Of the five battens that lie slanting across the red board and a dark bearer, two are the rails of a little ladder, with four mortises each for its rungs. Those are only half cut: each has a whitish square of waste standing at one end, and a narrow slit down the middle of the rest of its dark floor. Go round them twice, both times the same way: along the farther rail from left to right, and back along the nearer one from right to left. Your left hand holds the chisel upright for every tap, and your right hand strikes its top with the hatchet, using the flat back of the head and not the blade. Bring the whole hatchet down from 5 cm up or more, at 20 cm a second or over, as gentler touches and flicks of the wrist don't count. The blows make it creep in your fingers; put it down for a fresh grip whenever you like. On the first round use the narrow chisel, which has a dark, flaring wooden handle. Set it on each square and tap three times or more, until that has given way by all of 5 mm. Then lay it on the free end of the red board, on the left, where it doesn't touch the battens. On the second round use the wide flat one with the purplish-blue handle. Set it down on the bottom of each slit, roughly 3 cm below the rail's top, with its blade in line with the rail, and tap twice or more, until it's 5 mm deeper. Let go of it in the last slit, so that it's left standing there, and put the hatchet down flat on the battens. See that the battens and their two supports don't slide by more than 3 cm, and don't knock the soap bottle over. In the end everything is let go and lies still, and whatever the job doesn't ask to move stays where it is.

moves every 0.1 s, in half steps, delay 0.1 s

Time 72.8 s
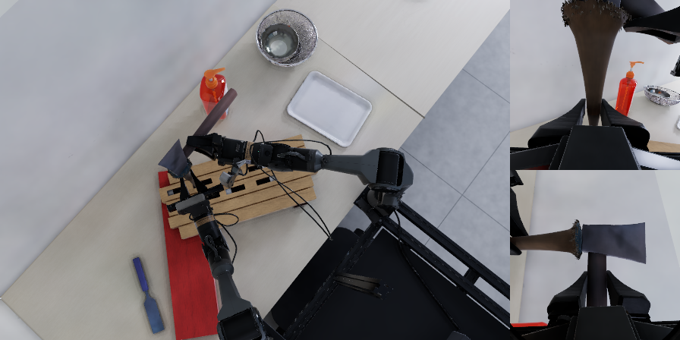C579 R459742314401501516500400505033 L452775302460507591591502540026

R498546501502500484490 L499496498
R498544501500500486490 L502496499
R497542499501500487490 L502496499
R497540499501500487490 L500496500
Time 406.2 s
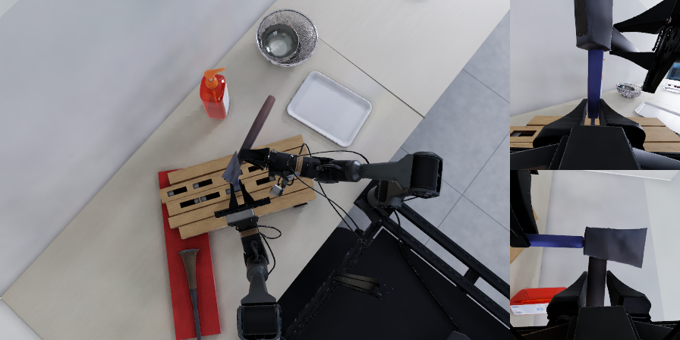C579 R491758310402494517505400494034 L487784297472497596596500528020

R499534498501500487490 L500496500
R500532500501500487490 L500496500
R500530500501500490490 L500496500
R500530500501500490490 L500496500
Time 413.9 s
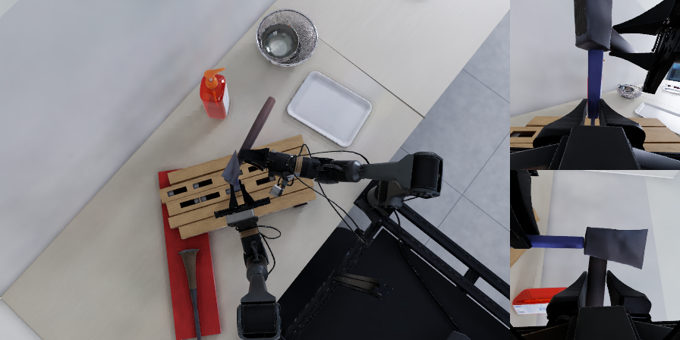C579 R491758310402495517504400495035 L487784297473496596596500528020

R499538498504498485490
R501538497503498486490
R499538498503498486490
R499538498503500486490
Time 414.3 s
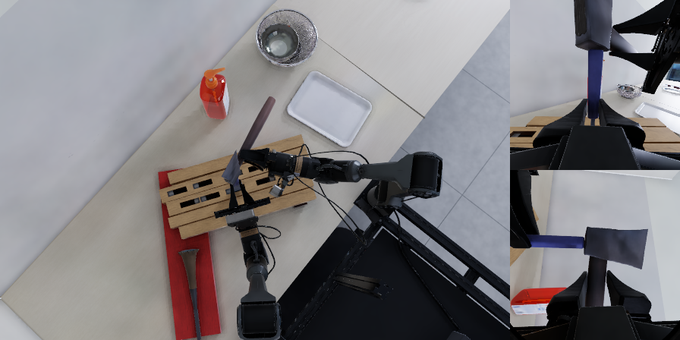C579 R491758310402494517505400494035 L487784297473496596596500528020

R499536498501500487490
R499534498501500487490
R500532500502500489490
R500532500502500489490
R501530497502500489490
R501528497501500490490
R500528500501500490490
R500526500502500492490
R500524500502500492490
R500524500502500492490
R500522500502500492490
R500522500502500492490
R500520500502500492490
R500520500500500493490
R500516500501500494490
R500516500501500494490
R500516500
R500514500
R500514500
R500512500
R499510498
R499510498
R500510500
R498510501
R498510501
R500510500
R501510502
R498510501
R498510501
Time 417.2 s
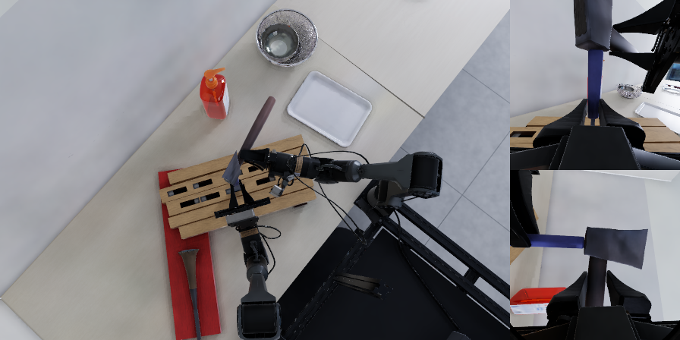C579 R491758310402494517505400493035 L487784297473496596596500527020

R500510500
R500494500500500500490
R498474501502500503490
R503448501501500509490 L500498500
R504422499503500515490
R506398498503500522490 L500496500
R512372497503500529490 L500492500
R521350496501500538490 L502486499504500499490
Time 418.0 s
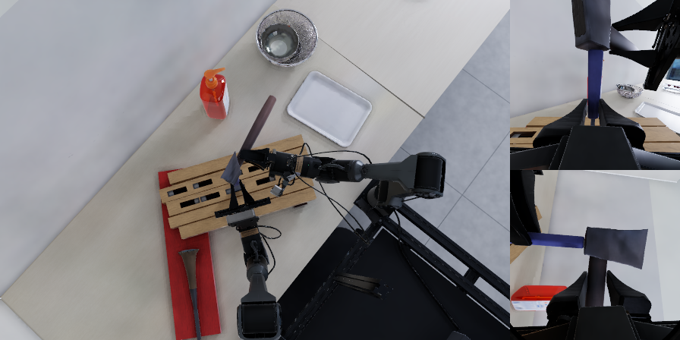C579 R491758310401498517500400491035 L487784297473496596596501527020

R521356496501498540490 L502486499
R528332495499498549490 L499482498507500500490
R526332495496498551490 L498482497506500498490
R523336494496498551490 L496482498506500498490
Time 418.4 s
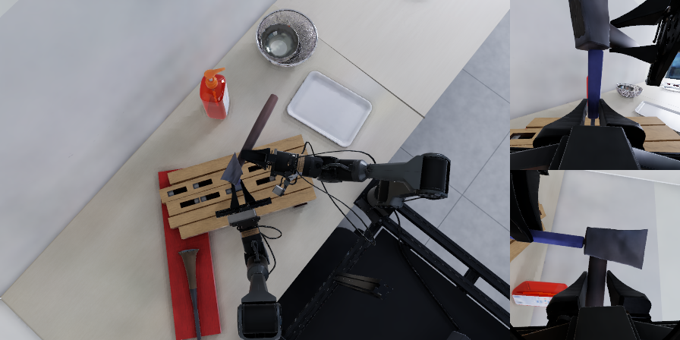C579 R492757310401502517496401488035 L488784297474496596596503527020

R521338496495498554490 L496482498507500496490
R519338497495498554490 L496482498507498496490
R519338497493498555490 L493482497507498496490
R519338497493498555490 L494482499507498496490
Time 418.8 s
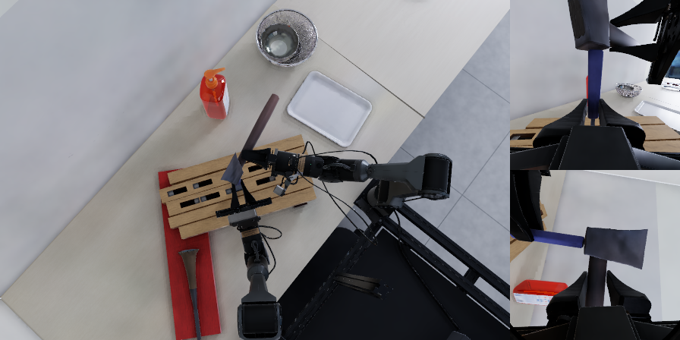C579 R493757310401503517495401487035 L488784297474496596596503526020

R519344497495498554490 L494484499507498496490
R516350499494498552490 L496484498506498498490
R533342495495498554490 L499474496508500502490
R548348492500500550490 L500464493512500504490
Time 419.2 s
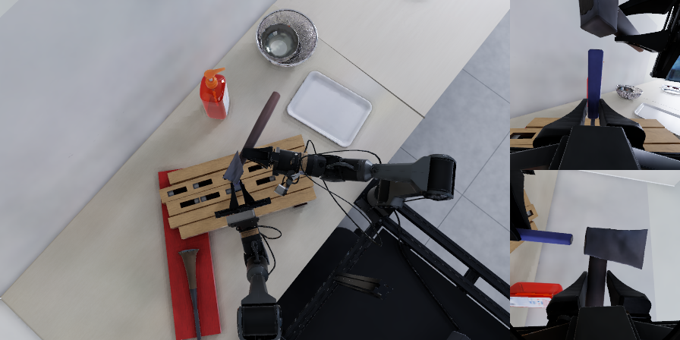C579 R493748309401496517502401489035 L487782297473495596596500527020

R543388493502500539490 L501470494509500503490
R535424495503500527490 L503468491511500505490
R529450497502500518490 L504462488512500504490
R526466499501502512490 L504452485515500504490
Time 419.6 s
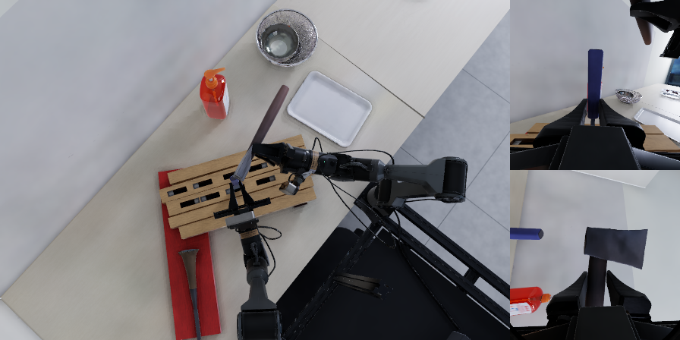C579 R499734308403482516516402488035 L487777296473491596596499528020

R523476499500502507490 L505446482515502504490
R522484500501502504490 L505448482515502504490
R521490498499500503490 L507450481515500504490
R521490498499500503490 L506464487512500504490
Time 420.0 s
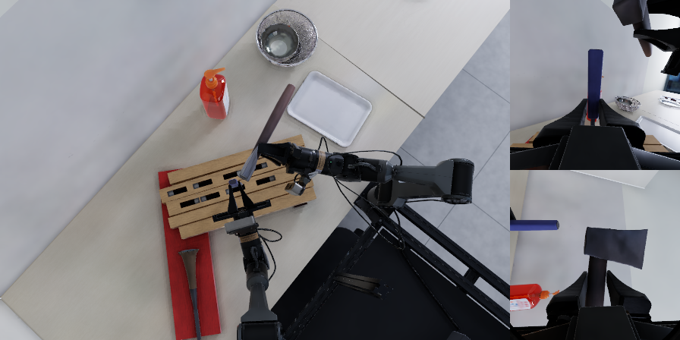C579 R502732308403483517515402488035 L487768293472484595596497528020

R521490498499500503490 L506476491509500503490
R521488498499500503490 L504490495505500504490
R521488498499500503490 L503498498
R521488498499502503490 L504500499
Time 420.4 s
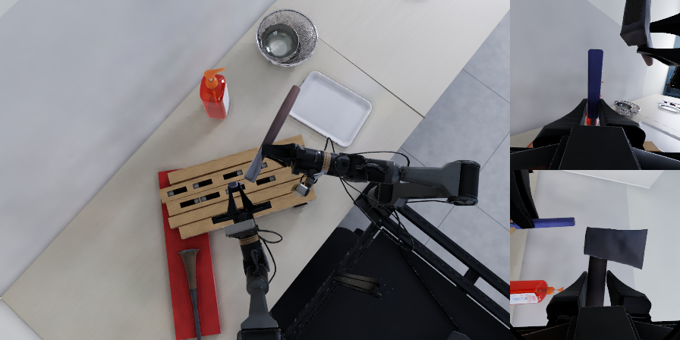C579 R505733307402489517510401489035 L487764292472481594596497528020

R521488498 L504500499
R519488499501502504490 L504500499
R519488499498500504490 L504500499
R516492499499500503490 L496498498
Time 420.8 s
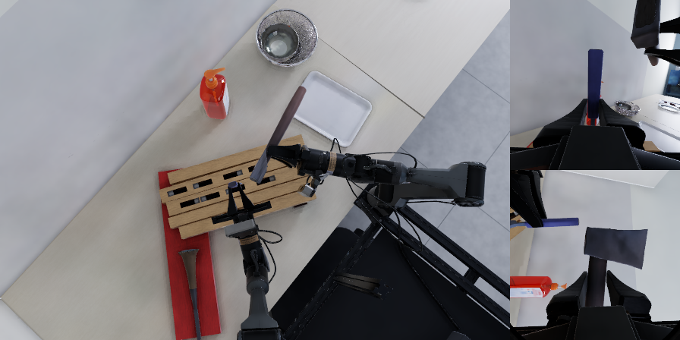C579 R509734307402493517505401488035 L487764292472481594596497528020

R516496499498500501490 L491498497
R509512499498500494490 L468498492503500505490
R504530499496500486490 L449498488502502506490
R496546501488500482490 L434500481500502507490
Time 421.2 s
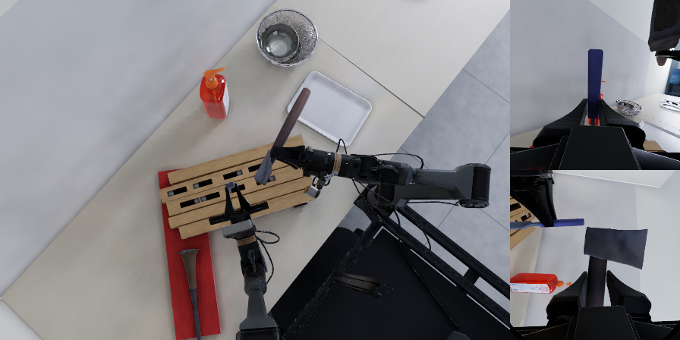C579 R511737306401499517499401490035 L483765291472481594596498529020

R491554501481500479490 L429500477499504506490
R489534502482500488490 L456498484
R484530501473502492490 L466508489497504502490
R476526500467502493490 L470516491493504500490
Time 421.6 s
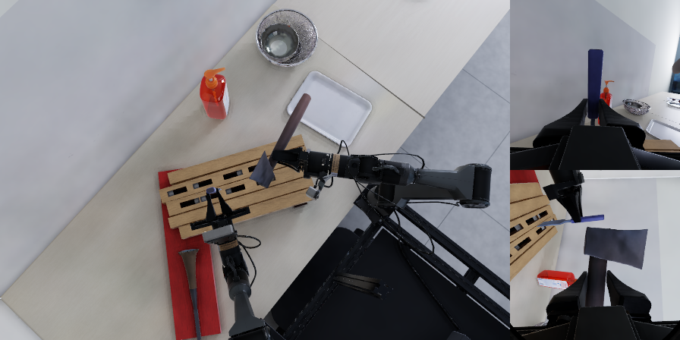C579 R513747306403517517483402500035 L471765287472481594596501529020

R477514501473502499490 L479516495493504500490
R476514500471504500490 L486526500492502498490
R477512501471504500490 L493532507491502497490
R476508500472506502490 L497538509489502498490
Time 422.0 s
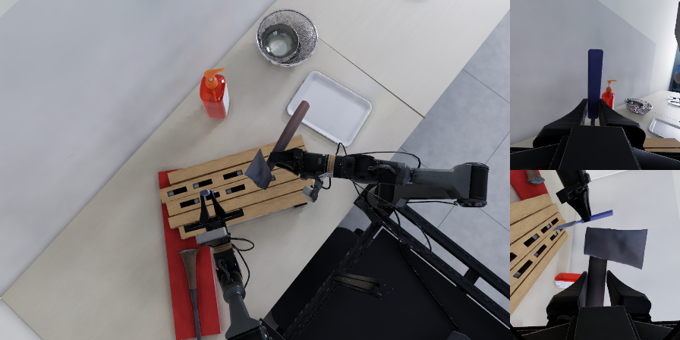C579 R511753306405526516476404514035 L468766286472482594596502529020

R478502500479504504490 L498536508491502497490
R479498502482504505490 L498530508491502497490
R479498502483504504490 L497524507493502497490
R479498502482506505490 L497524507493502497490
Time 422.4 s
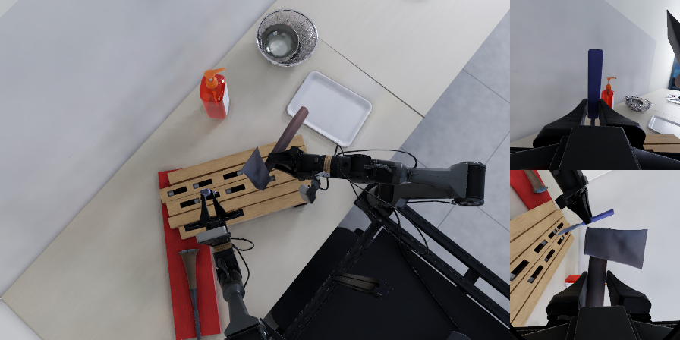C579 R511756306407532515472407525035 L468768287473484595596502528020

R479500502482506505490 L497524507493500497490
R479502502481506503490 L500522507493500497490
R481500503483506504490 L500520507493500497490
R481494503489504505490 L499520506493500497490
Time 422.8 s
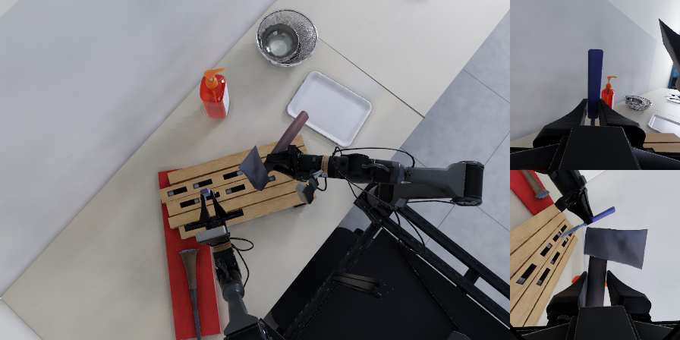C579 R510759306408537515470411534035 L468769287473485595596502528020

R481488503494504509490 L499520506493500497490
R483484504497502509490 L499520506493500497490
R483484504498502511490 L499518506493500497490
R483484504501502512490 L499514506
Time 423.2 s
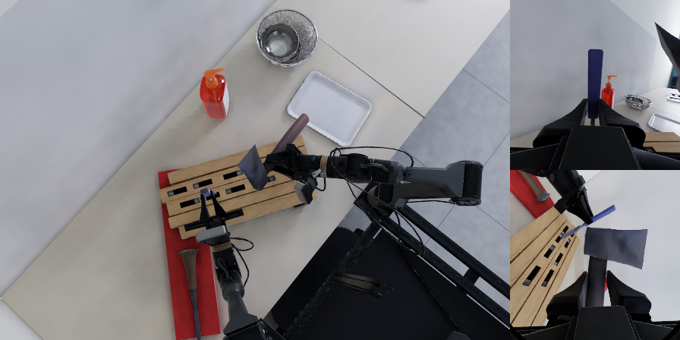C579 R510760306409538514469413538035 L468770287473486595596502528020

R483484504502502511490 L498510504
R485484503501502509490 L499508503
R489484502501502509490 L499508503
R493486500500500507490 L499508503
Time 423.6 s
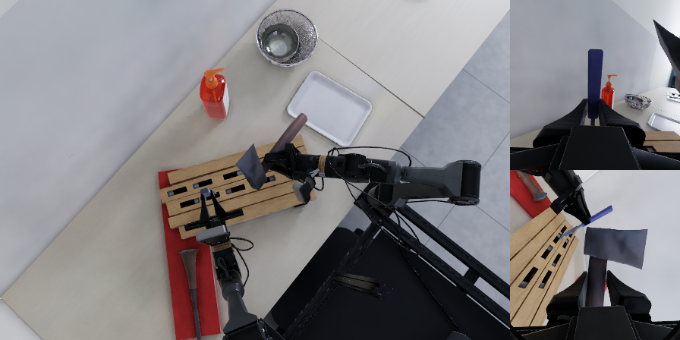C579 R509759306408537515471412538035 L468770287473486595596502528020

R497492499 L499508503
L499508503
L499508503
L499508503
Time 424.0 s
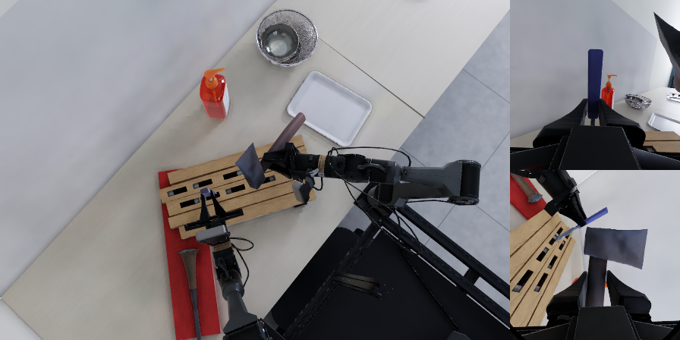C579 R508758306407534515474411538035 L468770287473486595596502528020

L498510501
L498510501
R497520499486504493490 L498512501
R496536501471510486490 L498512501
R496550501461516481490 L498512501
R497560499454518478490 L498510501
R500562500454520475490 L498510501
R502560503457522476490 L498508501
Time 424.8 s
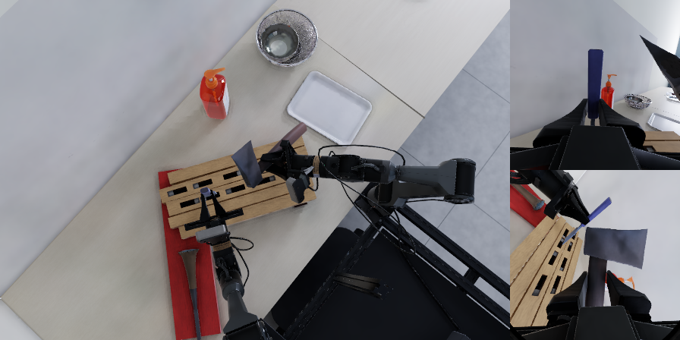C579 R507764306412544515471423557035 L468771287473487595596501528020

R504558502457524476490
R507556503460526476490
R509556503460528476490
R513556506462530475490
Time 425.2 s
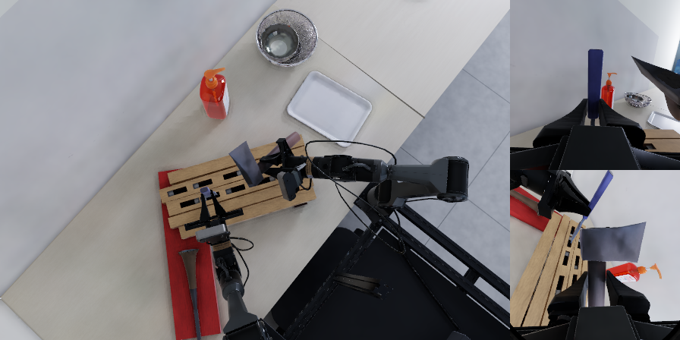C579 R506772306419557515473441576033 L468771287472488595596501528020

R517556508462532475490
R519558507464534476490
R522558507466536475490
R524558508468536473490
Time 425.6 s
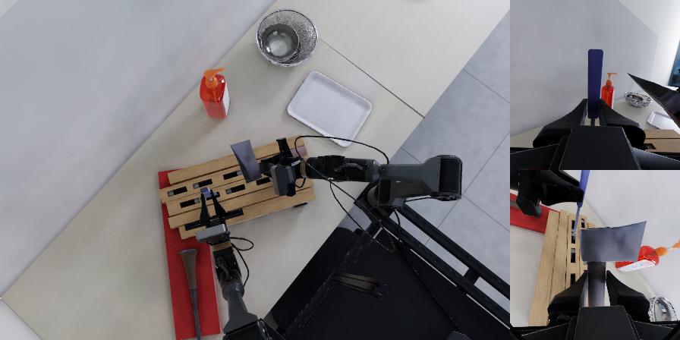C579 R507779307427567516483460590033 L468771287472488595596501528020

R528556510468538473490
R531556510469540472490
R534558511471542471490
R537558512473544470490
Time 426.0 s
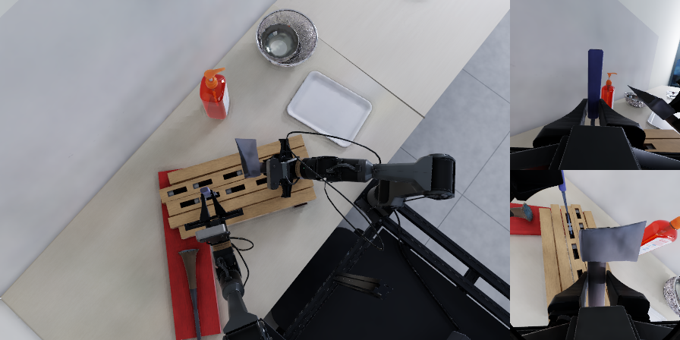C579 R509785307437576517499477597032 L468771287472488595596501528020

R539558512474546472490
R544558512476548471490
R549564513474552469490
R555568511475554466490
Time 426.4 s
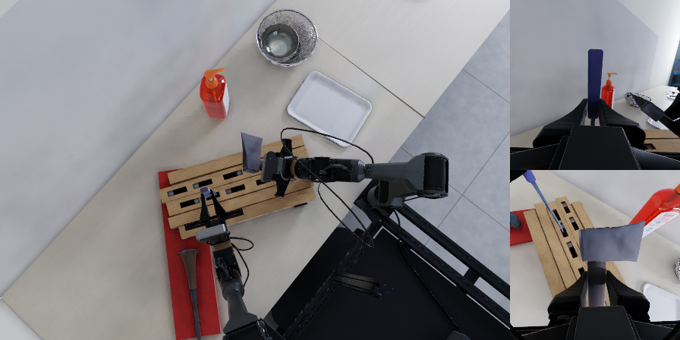C579 R509789309445581520518488598032 L468771287472488595596501528020

R558564514478556467490
R558558514480556467490
R558552514484556470490
R559548516487554470490
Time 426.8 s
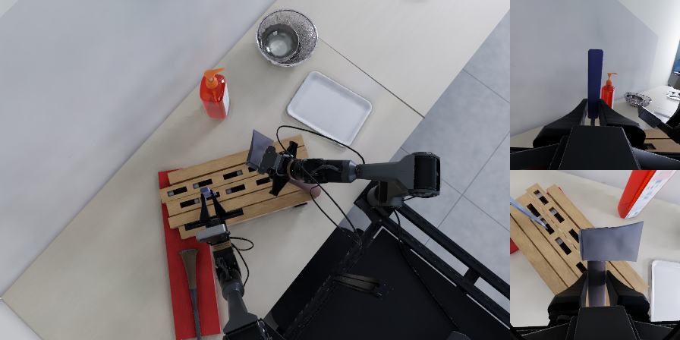C579 R513796310459588522542497591032 L468771287472488595596501528020

R555542514489542473490
R555538511492540474490
R555536511492538474490
R558536511494540473490
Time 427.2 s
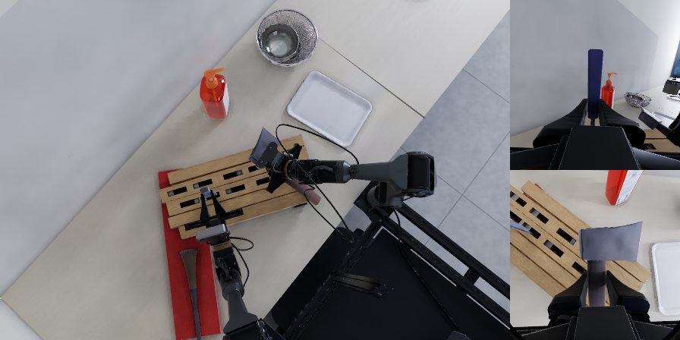C579 R514799311466591524558500581032 L468771287472488595596501528020

R559534513498532472490
R563534515500532471490
R564532517500532471490
R563530515500530471490
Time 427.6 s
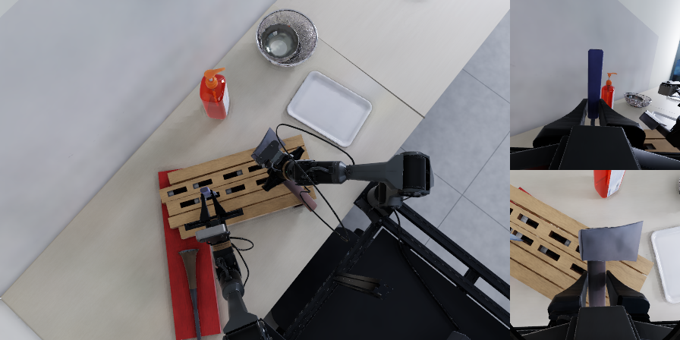C579 R515801311471592526569501572032 L468771287472488595596501528020

R562528514500524471490
R559526513501520473490
R559522513504516473490
R558522511504514473490
